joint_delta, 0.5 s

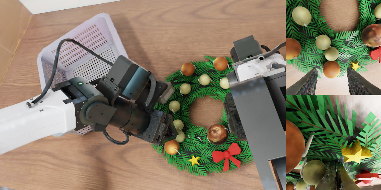R joints 21 105 56 -36 -23 92, 270 -83 31, -6 38 -92, -95 -31 -7, 0. L joints -33 86 50 -38 9 -17, 237 64 87, 14 -27 -95, -33 -92 21, 41. Camera -2 -201 699, 43 44 -79, 21 -90 -39

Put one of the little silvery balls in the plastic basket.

L498535483553500498501
